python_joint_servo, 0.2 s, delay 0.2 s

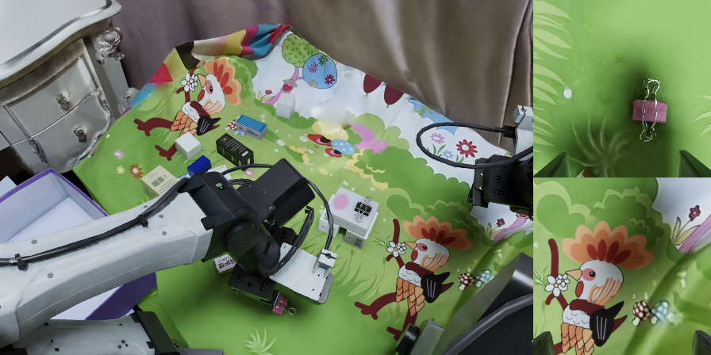R joints -34 71 67 -68 -8 -22, 223 -319 198, 33 -6 -94, -20 -98 -1, 71. L joints -50 65 44 -52 9 60, 128 3 108, 7 -32 -95, -92 34 -18, 56. Camera -118 17 698, 60 2 -80, 4 -100 0
right.servo_j([-0.600, 1.231, 1.168, -1.195, -0.138, -0.378])
right.gripper.move(0.071)
left.servo_j([-0.874, 1.137, 0.766, -0.906, 0.151, 1.054])
left.gripper.move(0.056)

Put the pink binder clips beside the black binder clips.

left.servo_j([-0.859, 1.127, 0.683, -0.835, 0.188, 1.096])
left.gripper.move(0.057)
